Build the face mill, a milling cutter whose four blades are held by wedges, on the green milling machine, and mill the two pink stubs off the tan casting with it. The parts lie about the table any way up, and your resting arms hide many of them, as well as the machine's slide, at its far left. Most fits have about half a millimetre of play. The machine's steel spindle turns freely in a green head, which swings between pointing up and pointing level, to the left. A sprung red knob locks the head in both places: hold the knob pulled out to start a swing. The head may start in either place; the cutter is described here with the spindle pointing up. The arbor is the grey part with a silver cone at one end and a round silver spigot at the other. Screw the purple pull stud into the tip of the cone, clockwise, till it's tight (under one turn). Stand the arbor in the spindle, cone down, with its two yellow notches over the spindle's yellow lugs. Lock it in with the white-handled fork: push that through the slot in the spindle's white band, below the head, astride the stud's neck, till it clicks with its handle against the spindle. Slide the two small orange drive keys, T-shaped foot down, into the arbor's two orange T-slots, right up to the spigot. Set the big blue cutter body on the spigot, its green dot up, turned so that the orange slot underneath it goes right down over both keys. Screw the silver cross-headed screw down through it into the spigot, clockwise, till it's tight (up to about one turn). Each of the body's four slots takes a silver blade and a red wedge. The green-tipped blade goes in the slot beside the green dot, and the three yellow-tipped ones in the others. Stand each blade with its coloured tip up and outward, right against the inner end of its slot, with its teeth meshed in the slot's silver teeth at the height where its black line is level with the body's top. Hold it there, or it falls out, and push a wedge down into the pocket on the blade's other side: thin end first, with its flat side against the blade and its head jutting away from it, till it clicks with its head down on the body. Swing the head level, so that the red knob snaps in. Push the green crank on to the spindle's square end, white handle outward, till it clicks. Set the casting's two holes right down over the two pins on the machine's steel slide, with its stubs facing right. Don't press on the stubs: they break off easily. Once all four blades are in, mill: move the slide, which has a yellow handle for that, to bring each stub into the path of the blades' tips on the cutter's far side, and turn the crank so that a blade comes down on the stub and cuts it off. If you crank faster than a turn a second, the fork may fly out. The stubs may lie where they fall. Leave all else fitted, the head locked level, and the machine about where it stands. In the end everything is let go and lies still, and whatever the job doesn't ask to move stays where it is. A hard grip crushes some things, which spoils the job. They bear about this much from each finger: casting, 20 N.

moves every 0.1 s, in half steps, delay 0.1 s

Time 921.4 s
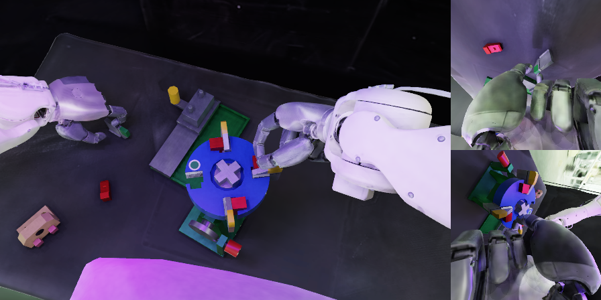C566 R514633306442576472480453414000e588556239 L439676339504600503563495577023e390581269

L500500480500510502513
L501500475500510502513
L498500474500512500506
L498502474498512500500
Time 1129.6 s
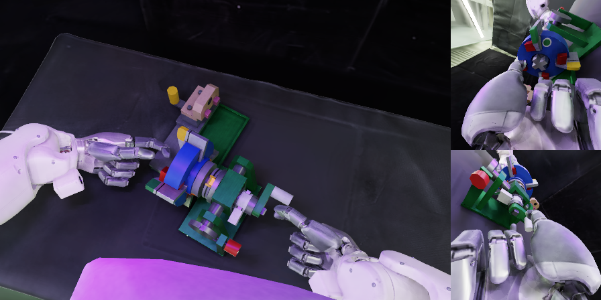C566 R527667292413506549491400498038e610598214 L466668320590482461533587537052e392619255

R529500510501488504500 L497500525518494508500
R523500509500490502500 L497500521516496507500
R523498509498488502500 L496502519516496507482
R525498509499486504500 L497502523518496506482
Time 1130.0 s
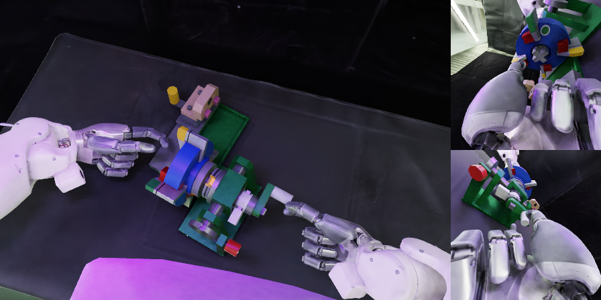C566 R532667294409504541494400497038e610597213 L465668325592493463526583549048e392619256

R526500508501486504500 L497502523518496508494
R522500507500488502500 L498500519516496507500
R512500510500490502500 L497500521516496507500
R505500513500490502500 L497502525520494508500
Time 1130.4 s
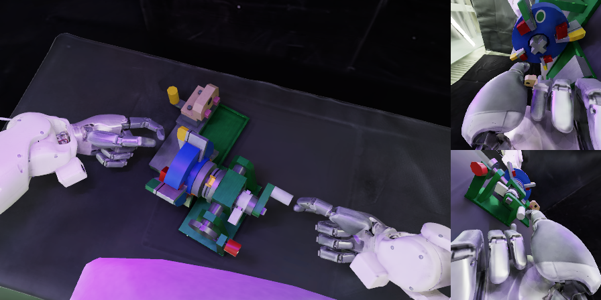C566 R537666296405502532497400497038e610596214 L465669330594503465520577560035e392618256

R503498514498488502500 L497502525522494507500
R502498510498492502500 L499502515513498505500
L498500517514496507500
L497502525518494508500
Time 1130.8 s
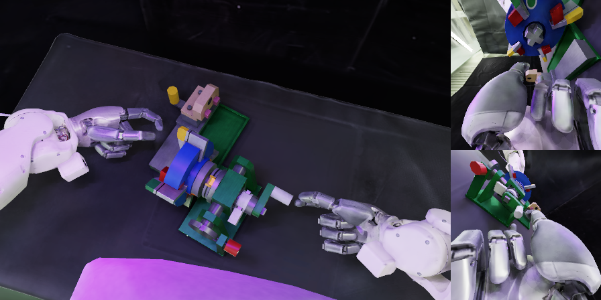C566 R538666298403500526499400497038e609596217 L464669334595512470514569571035e392618257

L496502528520496508500
L500500516513498505500
L500500516514496507500
L497502523518494508500
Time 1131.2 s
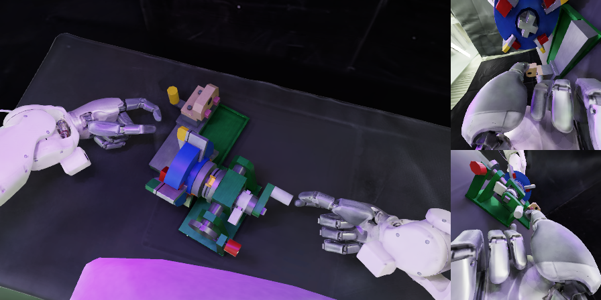C566 R538666298403500526499400497038e609596217 L463669339595521475507560580035e393618257

Re498488509 L496502528520496508500
Re498488509 L498502517514498507500
L500502516514496507500
L497504523520494508500
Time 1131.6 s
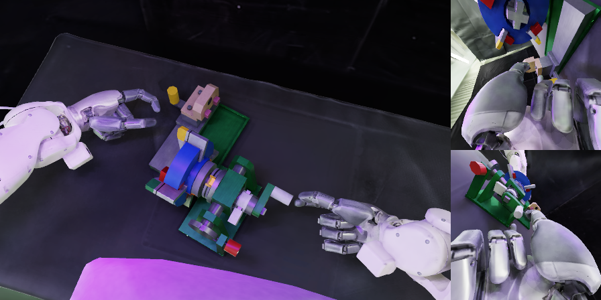C566 R537666298403500526499400497039e609595218 L463670344594530482501550587035e394618258

L497502525522496507500
L500500516513498505500
L500500518513496505500
L497502523518496508500
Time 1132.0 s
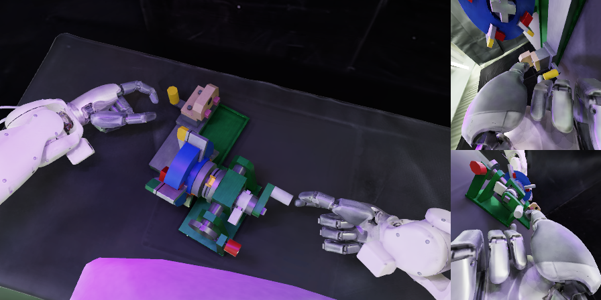C566 R538666298403500526499400497039e609595218 L462670348593536489496538593036e395619259

L499502523518496508500
L500502516513496505500
Re498490509 L499502515512496506500
Re498490509 L500502516514496507500
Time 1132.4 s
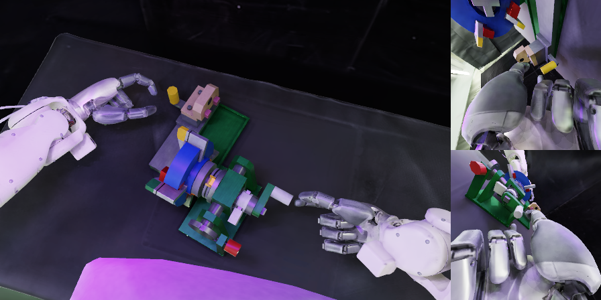C566 R538666298403500526499400497039e609595219 L461671353591542497491526596036e396619260

L500502516513498505500
L499502515511498504500
L501502512509498504500
L500502510509498504500
